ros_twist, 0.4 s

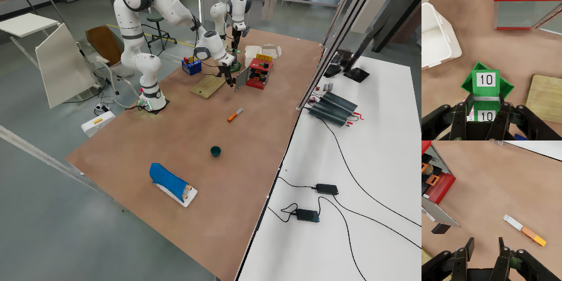R 493 -229 190, 36 23 -91, 50 -86 -2, 48. L 313 196 198, 0 0 -100, 9 -100 0, 49. Camera 882 -1151 891, -31 49 -81, 86 51 -2

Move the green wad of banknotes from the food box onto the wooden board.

right_twist: {linear: {x: 0.030, y: -0.050, z: -0.025}, angular: {x: 0.09, y: -0.04, z: 0.31}}
right_gripper: {position: 0.048}
left_twist: {linear: {x: -0.023, y: -0.068, z: -0.001}, angular: {x: -0.02, y: 0.00, z: -0.08}}
left_gripper: {position: 0.027}
